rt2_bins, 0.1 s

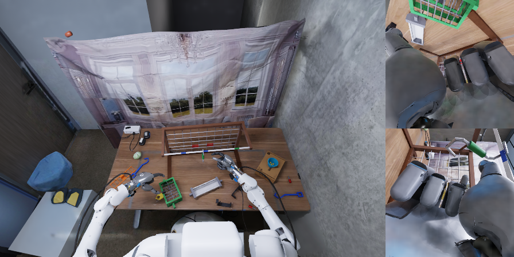R 543 -70 275, 2 97 23, -88 -9 46, 30, tips -50 -148 230, -49 -188 233, -17 -147 130, 6 -146 128, 25 -145 122. L 379 280 208, -6 -41 -91, 99 -15 0, 94, tips -92 114 217, -97 227 213, -37 148 124, -17 150 124, 3 154 118. Camera -89 39 1346, 63 2 -77, 0 -100 -3

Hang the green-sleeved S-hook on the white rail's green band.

0 127 130 128 128 128 128 175 128 128 128 128 128 128 128 128 128 128 128 128 128 128 128 128 128 128 128 128 128 0 128 128 128 128 128 128 128 128 128 128 128 128 128 128 128
